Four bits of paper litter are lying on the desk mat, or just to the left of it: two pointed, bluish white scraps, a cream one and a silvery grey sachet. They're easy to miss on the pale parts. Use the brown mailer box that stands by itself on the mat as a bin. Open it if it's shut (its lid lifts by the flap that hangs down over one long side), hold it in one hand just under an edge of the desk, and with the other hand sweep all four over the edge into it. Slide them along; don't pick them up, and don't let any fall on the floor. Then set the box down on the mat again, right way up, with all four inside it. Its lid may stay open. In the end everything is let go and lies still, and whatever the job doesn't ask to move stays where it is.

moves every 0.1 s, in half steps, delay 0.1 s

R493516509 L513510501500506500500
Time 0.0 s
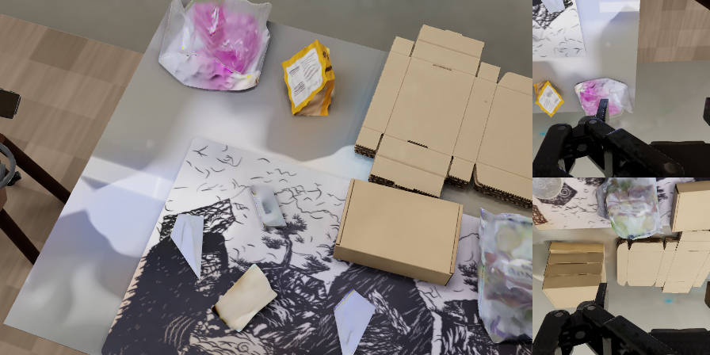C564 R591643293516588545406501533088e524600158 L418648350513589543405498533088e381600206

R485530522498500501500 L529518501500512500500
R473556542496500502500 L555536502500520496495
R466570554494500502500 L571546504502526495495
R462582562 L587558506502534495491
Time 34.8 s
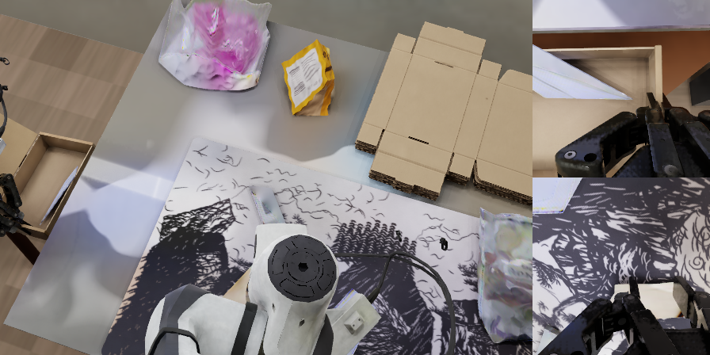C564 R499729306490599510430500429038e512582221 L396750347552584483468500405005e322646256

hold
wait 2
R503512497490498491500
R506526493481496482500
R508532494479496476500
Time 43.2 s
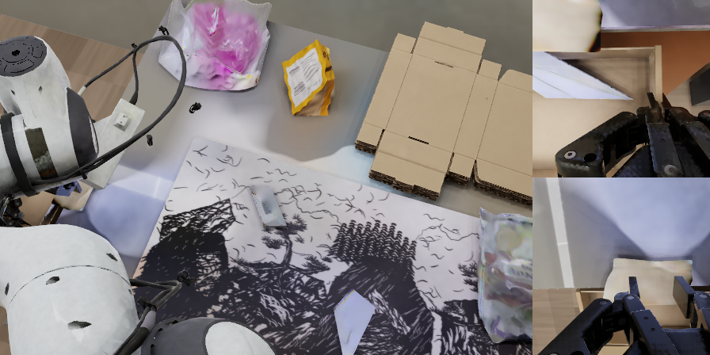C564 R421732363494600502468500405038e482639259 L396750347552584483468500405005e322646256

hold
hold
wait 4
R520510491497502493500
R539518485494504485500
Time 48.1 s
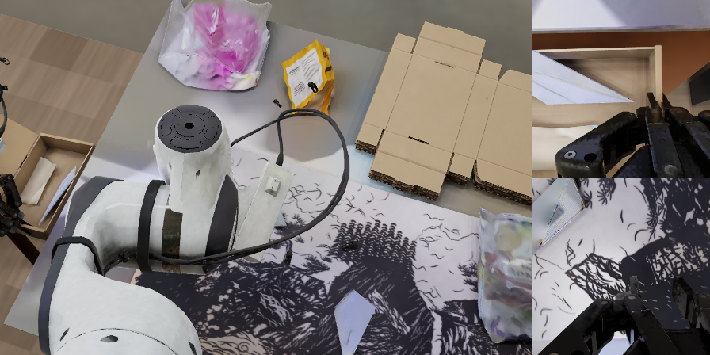C564 R479728332496600500469499405034e489601231 L396750347552584483468500405005e322646256

R617498443506496513500
R614500442506496513500
R614500442506498513500
R614500442506498515495e590448501
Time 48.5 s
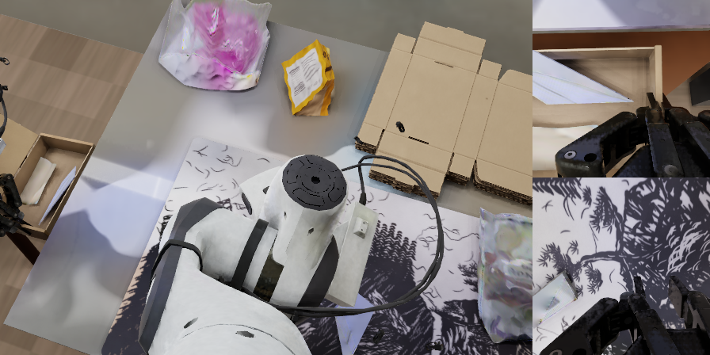C564 R504729320487599503471499404030e505588230 L396750347552584483468500405005e322646256

R616500441506498515495e598452501
R613498443506498515494
R613498445506498513500
R567498469503500507500
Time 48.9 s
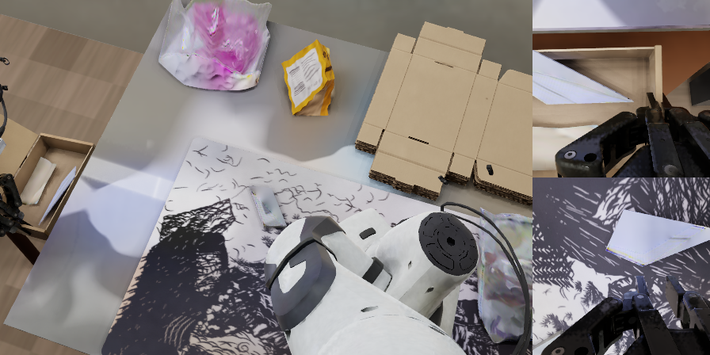C564 R528729306477597506473499404024e523579230 L396750347552584483468500405005e322646256

R518494497
R486492513
R498498505
R506498504
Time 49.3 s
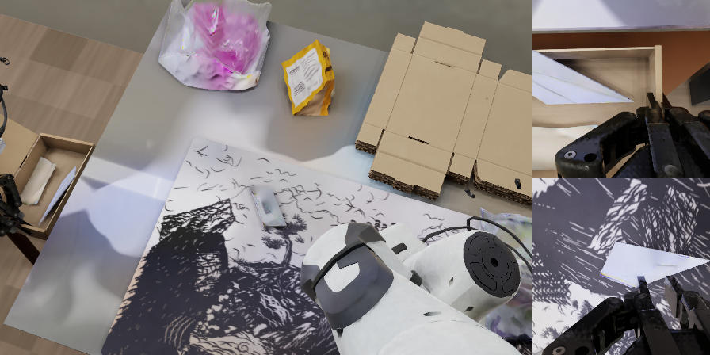C564 R533729304476597506473499404023e529577229 L396750347552584483468500405005e322646256

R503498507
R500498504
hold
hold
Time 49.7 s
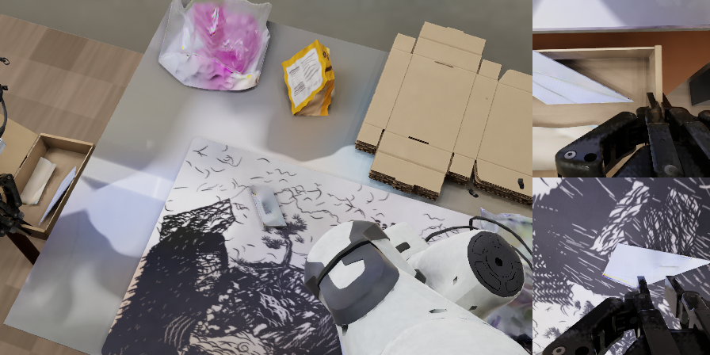C564 R533729304475597506473499404023e530577230 L396750347552584483468500405005e322646256

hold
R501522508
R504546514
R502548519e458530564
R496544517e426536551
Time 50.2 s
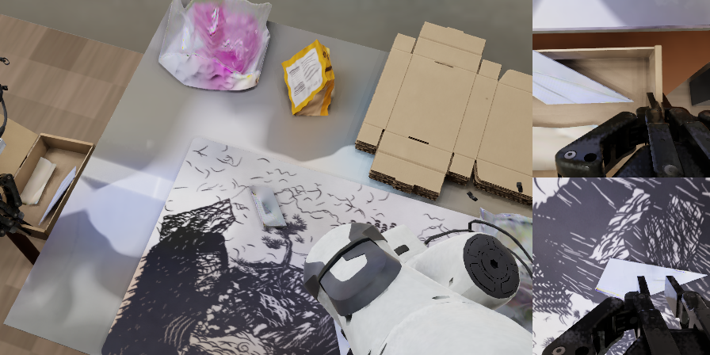C564 R534732304477597506472499404023e531577233 L396750347552584483468500405005e322646256

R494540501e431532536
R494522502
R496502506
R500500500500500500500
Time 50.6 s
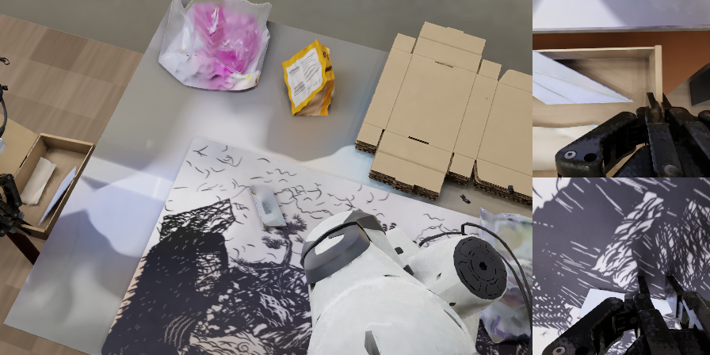C564 R534738305477597506472500404023e520583240 L396750347552584483468500405005e322646256

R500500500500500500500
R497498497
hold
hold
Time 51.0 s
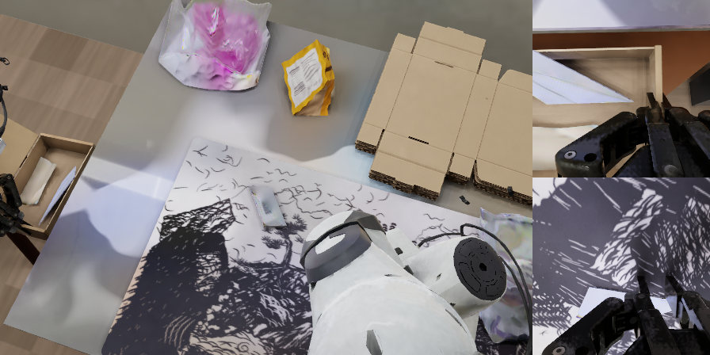C564 R534738305477597506472499404023e521582240 L396750347552584483468500405005e322646256

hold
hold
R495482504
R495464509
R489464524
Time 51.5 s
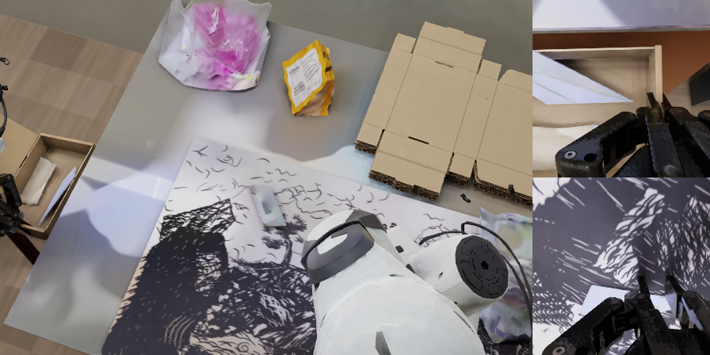C564 R533736306476597507472500404023e522582239 L396750347552584483468500405005e322646256

R486480534501500502500
R482492545
R478496544
R488498527
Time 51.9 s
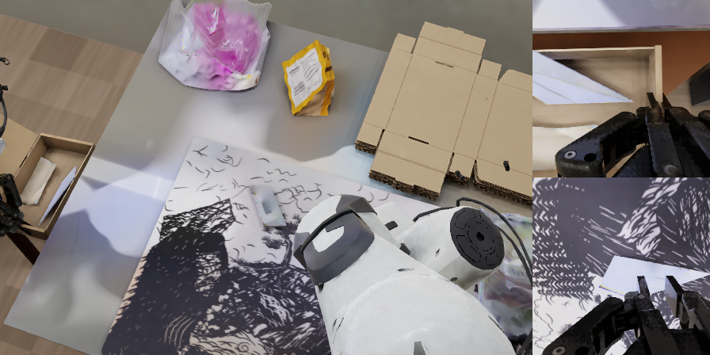C564 R530731314475597507473500404023e525580238 L396750347552584483468500405005e322646256

R499500509
R503502497
hold
hold
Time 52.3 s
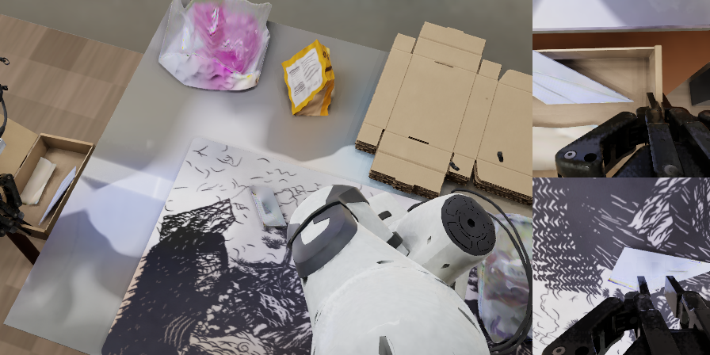C564 R529731316476597507472500404023e521582239 L396750347552584483468500405005e322646256

hold
R500516500
R502530499
R504534500
R499526503
R497514503
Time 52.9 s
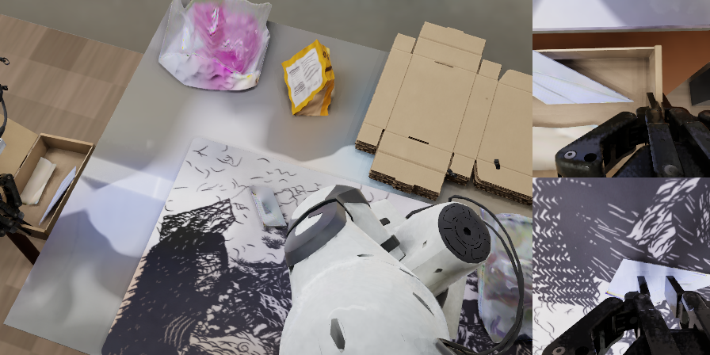C564 R530736315476597507472500404023e517585242 L396750347552584483468500405005e322646256

R500512500
R499510503
R497508503
R481508502498502501500
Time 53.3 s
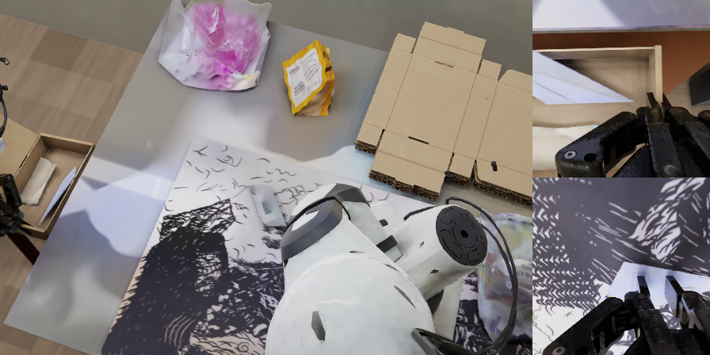C564 R529738316475597508472500404023e515586243 L396750347552584483468500405005e322646256

R465508500
R439508505
R430508509
R425508513499502498500
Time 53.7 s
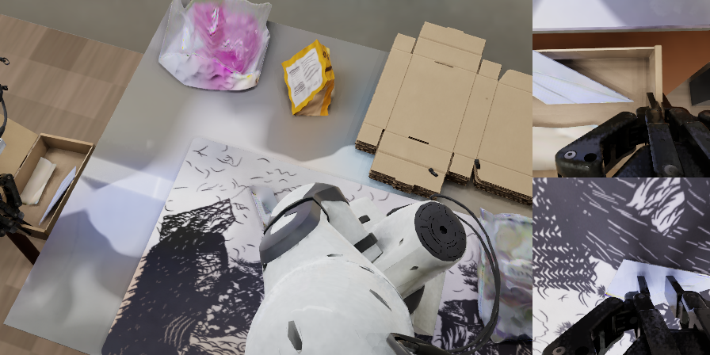C564 R521738318474596508472500404023e512587242 L396750347552584483468500405005e322646256

R430508515e452524486
R432508519e451526488
R432508523497502499500
R432508525
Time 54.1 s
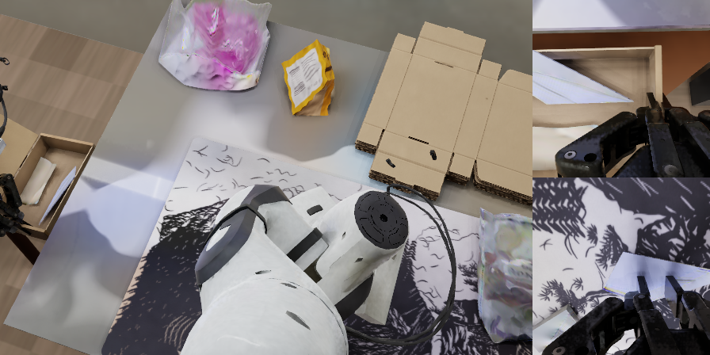C564 R506738322475596509470501404023e505591240 L396750347552584483468500405005e322646256

R435508526497502499500
R436508528
R437508530499502498500
R437508531
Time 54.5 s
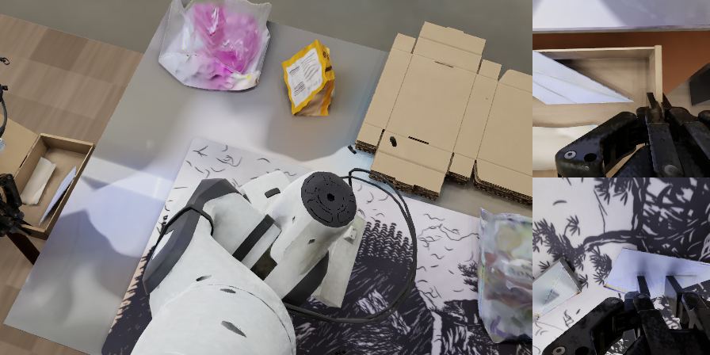C564 R493738327474596509469500405023e499595239 L396750347552584483468500405005e322646256

R438508533497502499500e458538499
R439508535e456542499
R442506536498502496500
R442506536
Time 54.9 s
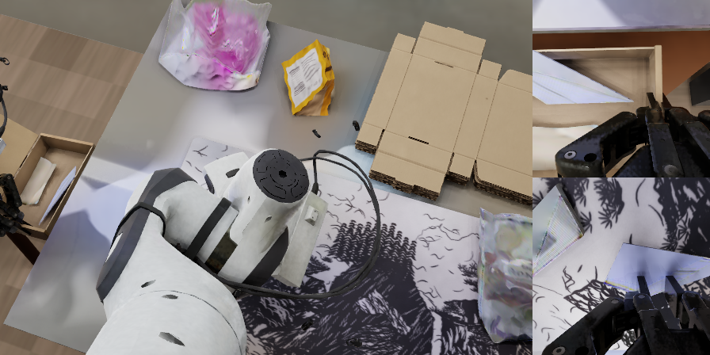C564 R479738336474596509468500405023e492602239 L396750347552584483468500405005e322646256

R440506539499502498500
R441506541
R441508541497502499500
R440506539
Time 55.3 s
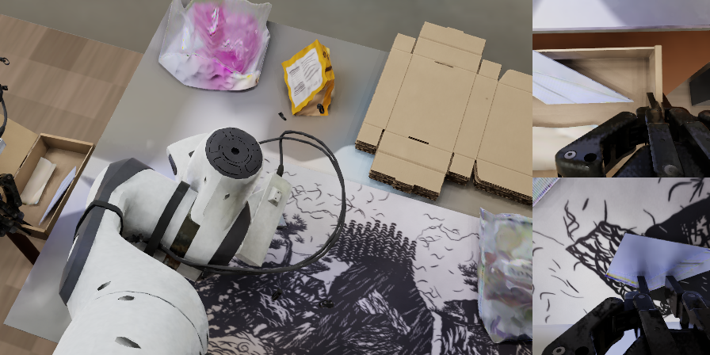C564 R466738343475596509467500406023e487608241 L396750347552584483468500405005e322646256

R439506541499502498500
R441508541
R440508539499504498500
R440508537
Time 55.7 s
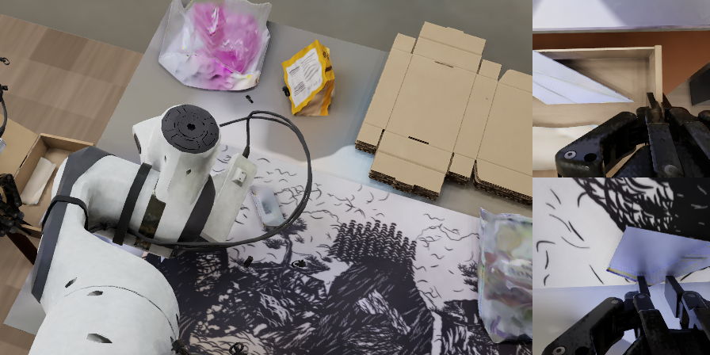C564 R453738352475596510465500406023e483616244 L396750347552584483468500405005e322646256

R440510537
R438506538e482554519
R438502538497502499500e485554522
R463494520
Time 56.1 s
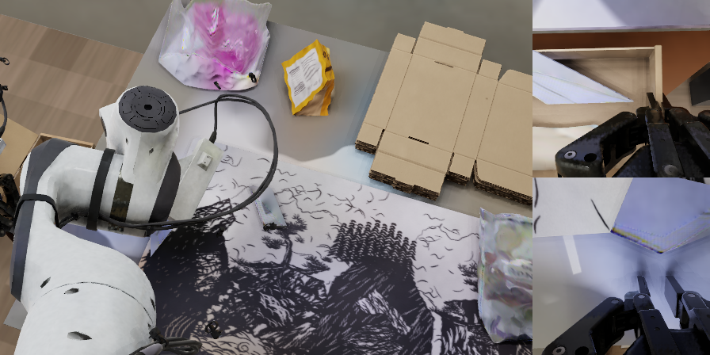C564 R440739359475596510464500407023e480624248 L396750347552584483468500405005e322646256

R490484507
R520474496499498498500
R524468490500494500500
R529470486499494498500
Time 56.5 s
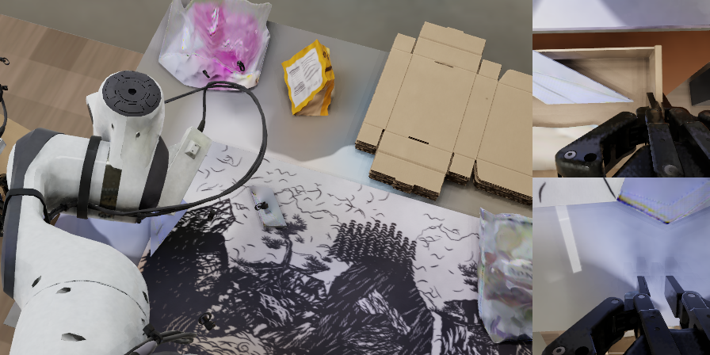C564 R438735361475596510464500407023e480626248 L396750347552584483468500405005e322646256

R530470485499494498500
R518482490
R507494495
R501506497
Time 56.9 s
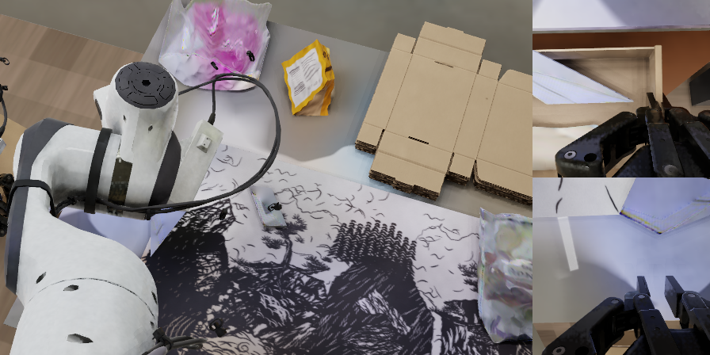C564 R442730359475596509467500405023e482620246 L396750347552584483468500405005e322646256

R502504499
hold
hold
hold
hold
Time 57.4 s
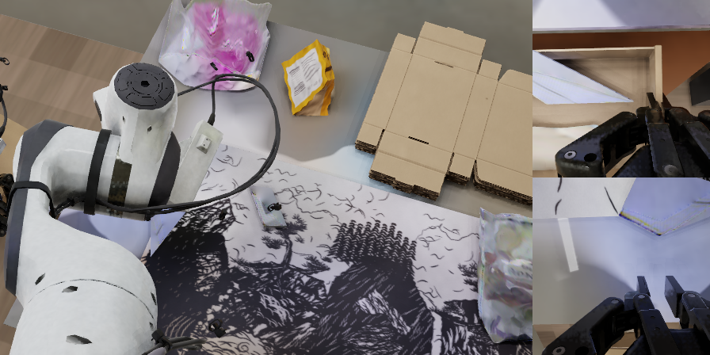C564 R442730359475597509467500405023e481620246 L396750347552584483468500405005e322646256

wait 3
R522504486
R542508471
R561510459
R560508457
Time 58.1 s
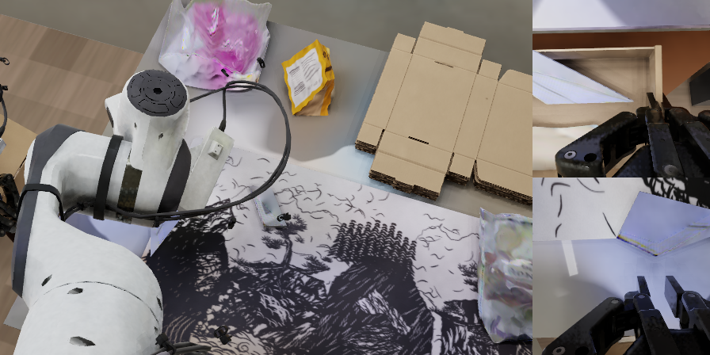C564 R448732356476597508467500405023e482618245 L396750347552584483468500405005e322646256

R552518464
R544528470
R522528484
R506522493
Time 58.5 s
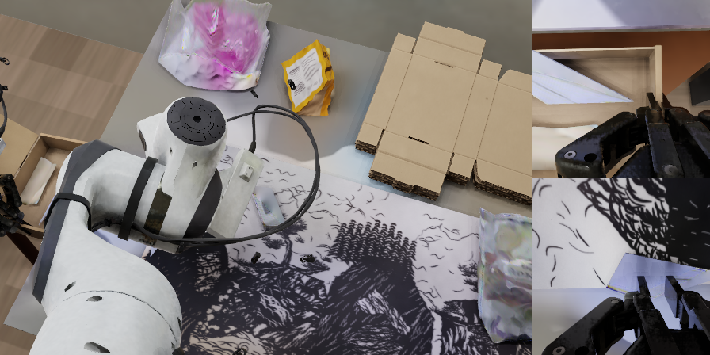C564 R458736349476597508467500405023e483614242 L396750347552584483468500405005e322646256

R494512501
R498512501
R497510503
R496510502
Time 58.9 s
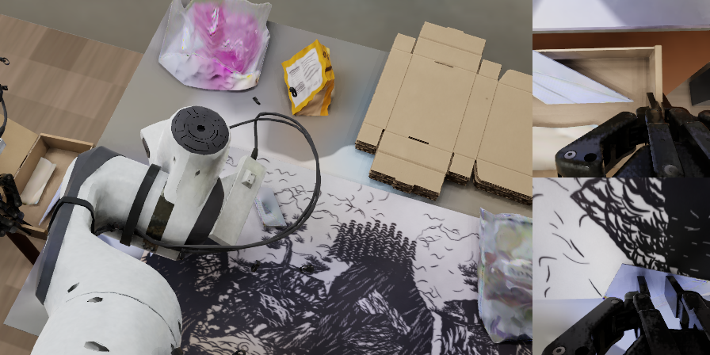C564 R458738349476597508467500405023e483615242 L396750347552584483468500405005e322646256

R482510508
R468510512
R446512521
R437514525
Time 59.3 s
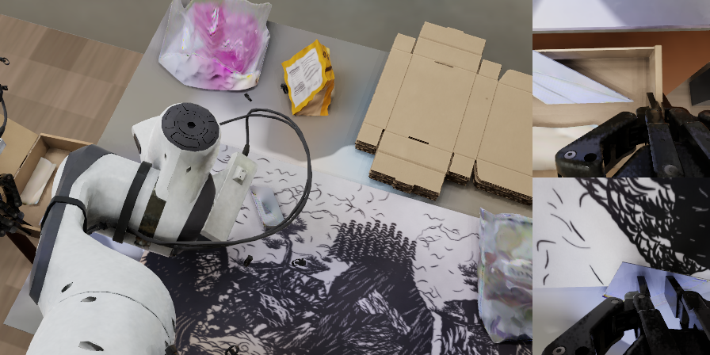C564 R453738351475597509467500405023e482617243 L396750347552584483468500405005e322646256

R433514527
R436512528
R435510526e486550517
R434510528e487554521
